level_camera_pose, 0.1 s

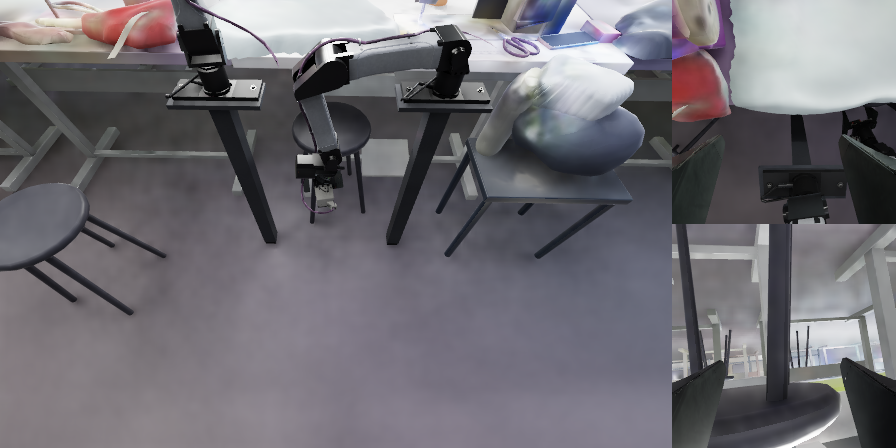R -61 785 735, -20 83 51, -97 -9 -23, 86. L -328 129 939, 0 88 48, 100 1 -4, 87. Camera 1171, 1 84 54, 100 -1 0
R485696434480583551403491477086 L418532485500588548600501496087

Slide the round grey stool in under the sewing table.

R484695433480583552403490478087 L418532485501588548600501496087
